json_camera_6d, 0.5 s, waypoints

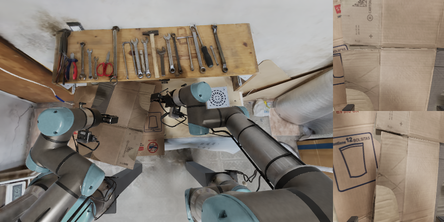R -41 -42 827, -56 9 83, -81 -27 -52, 86. L -275 24 729, 7 -1 100, -98 -18 7, 88. Camera 1024, 0 -22 -97
{"right": {"position": [-0.041, -0.042, 0.827], "rotation": [-0.180, 0.958, -0.224, -0.810, -0.274, -0.519], "gripper": 0.086}, "left": {"position": [-0.275, 0.024, 0.729], "rotation": [-0.180, 0.983, 0.028, -0.981, -0.181, 0.070], "gripper": 0.088}}

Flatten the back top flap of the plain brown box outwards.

{"right": {"position": [-0.037, -0.042, 0.821], "rotation": [-0.180, 0.958, -0.223, -0.805, -0.274, -0.526], "gripper": 0.088}, "left": {"position": [-0.276, 0.022, 0.726], "rotation": [-0.179, 0.983, 0.031, -0.981, -0.181, 0.069], "gripper": 0.088}}
